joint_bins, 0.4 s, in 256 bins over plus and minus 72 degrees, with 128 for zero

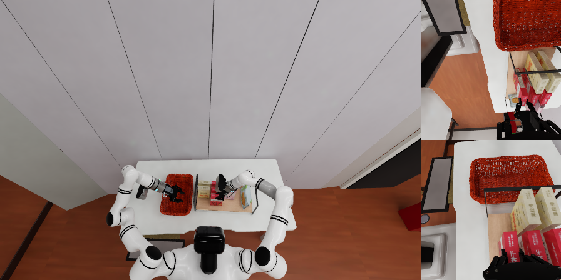R joints 73 71 -152 -73 -59 -55 130, 380 -67 195, 2 43 -90, 100 -6 -1, 20. L joints -44 -69 -101 -77 -106 111 55, 317 147 349, -5 -64 -77, 100 -8 0, 39. Camera -67 15 1344, 62 -3 -78, -1 -100 3

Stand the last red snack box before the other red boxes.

128 127 129 128 129 127 128 129 128 128 128 128 128 128 128 165
